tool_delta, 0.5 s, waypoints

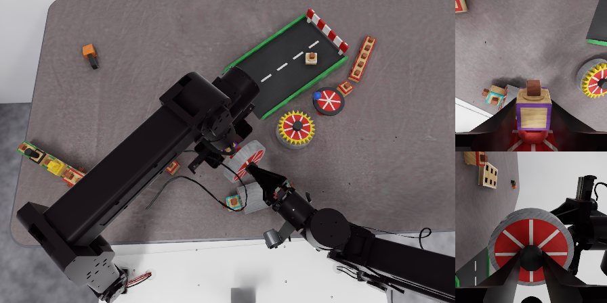R 56 588 141, -70 10 71, -19 -98 -5, 24. L 4 593 192, 18 98 5, 69 -16 70, 34. Camera 765, 0 95 30, 100 0 0

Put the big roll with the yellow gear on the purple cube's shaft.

R500500500500500500476 L500501498499500500466
